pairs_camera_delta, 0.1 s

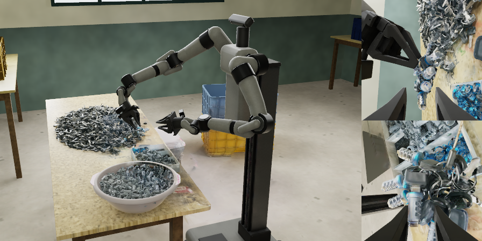R -217 28 2011, 51 82 -25, -80 56 21, 25. L -105 20 1978, -88 7 46, 28 87 40, 27. Camera 856, 0 -94 -34

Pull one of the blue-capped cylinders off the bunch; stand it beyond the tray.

R: position x=-4 y=-8 z=-4 rotation rx=-0.1 ry=-0.2 rz=+0.3 grip=-25 | L: position x=-23 y=+6 z=+4 rotation rx=-1.2 ry=-1.1 rz=+3.2 grip=+1
